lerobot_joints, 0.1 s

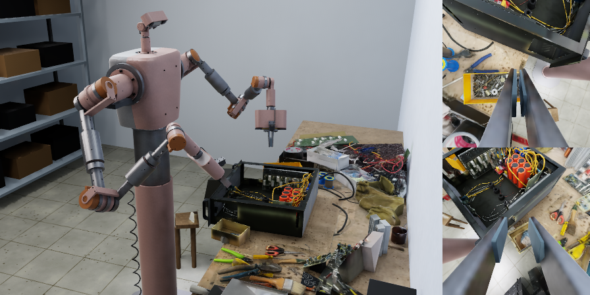R joints 123 -58 -95 -110 61 99 -18, 453 -294 211, 44 47 -77, 73 -68 0, 27. L joints -124 -65 131 -113 -54 94 14, 490 242 179, 14 -40 -91, -94 -34 1, 3. Camera 941 -1678 879, -32 88 -34, 94 34 0
{"right_j1.pos": 123.5, "right_j2.pos": -58.5, "right_j3.pos": -95.4, "right_j4.pos": -110.0, "right_j5.pos": 60.6, "right_j6.pos": 98.7, "right_j7.pos": -17.9, "right_grip.pos": 34, "left_j1.pos": -124.4, "left_j2.pos": -64.5, "left_j3.pos": 131.1, "left_j4.pos": -112.7, "left_j5.pos": -53.5, "left_j6.pos": 93.6, "left_j7.pos": 14.4, "left_grip.pos": 4}

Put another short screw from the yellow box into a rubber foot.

{"right_j1.pos": 123.5, "right_j2.pos": -58.5, "right_j3.pos": -95.4, "right_j4.pos": -110.0, "right_j5.pos": 60.6, "right_j6.pos": 98.7, "right_j7.pos": -17.9, "right_grip.pos": 34, "left_j1.pos": -125.3, "left_j2.pos": -64.9, "left_j3.pos": 130.3, "left_j4.pos": -113.9, "left_j5.pos": -55.0, "left_j6.pos": 93.8, "left_j7.pos": 13.7, "left_grip.pos": 1}
